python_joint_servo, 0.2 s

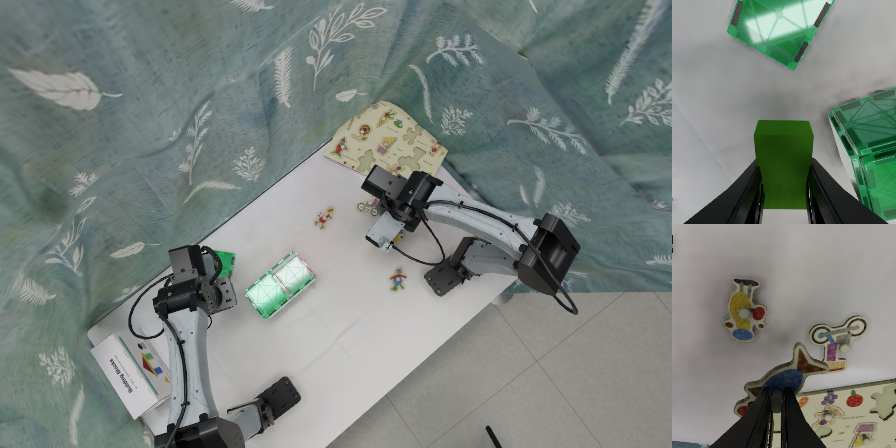R joints 22 76 51 -62 0 -88, 197 -229 94, 4 1 -100, 94 35 4, 10. L joints -18 94 71 -67 -1 -3, 273 223 110, 0 2 -100, -26 -96 -2, 29. Camera 126 -4 1091, 13 -9 -99, -58 -82 0
right.servo_j([0.389, 1.322, 0.884, -1.091, 0.003, -1.532])
right.gripper.move(0.010)
left.servo_j([-0.323, 1.646, 1.238, -1.171, -0.019, -0.054])
left.gripper.move(0.029)

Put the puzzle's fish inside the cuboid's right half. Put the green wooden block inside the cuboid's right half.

right.servo_j([0.467, 1.373, 0.999, -1.159, 0.017, -1.349])
right.gripper.move(0.003)
left.servo_j([-0.466, 1.636, 1.345, -1.250, -0.025, -0.328])
left.gripper.move(0.023)
